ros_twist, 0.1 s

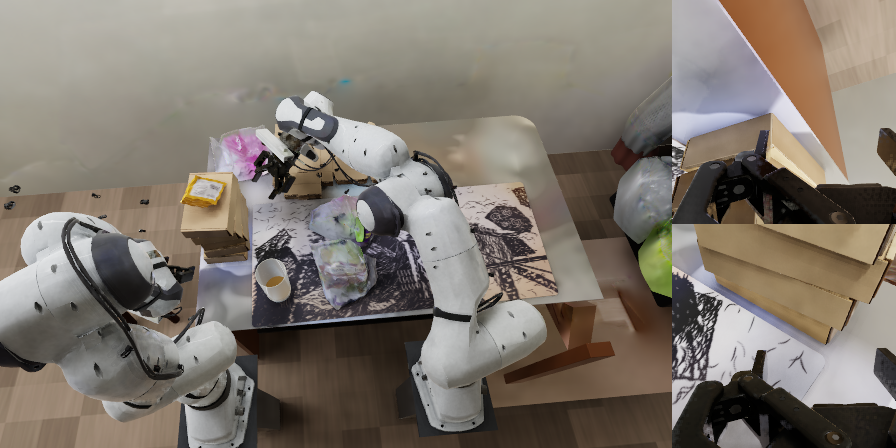R 564 180 81, -48 63 -61, 79 61 0, 83. L 338 421 64, 49 -23 -84, 42 91 0, 83. Camera -137 -19 1165, 46 -2 -89, -8 -100 -2

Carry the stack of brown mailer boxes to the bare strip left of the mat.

right_twist: {linear: {x: -0.001, y: -0.018, z: 0.018}, angular: {x: 0.00, y: 0.00, z: 0.00}}
right_gripper: {position: 0.083}
left_twist: {linear: {x: -0.005, y: 0.022, z: 0.011}, angular: {x: 0.00, y: 0.02, z: 0.00}}
left_gripper: {position: 0.083}
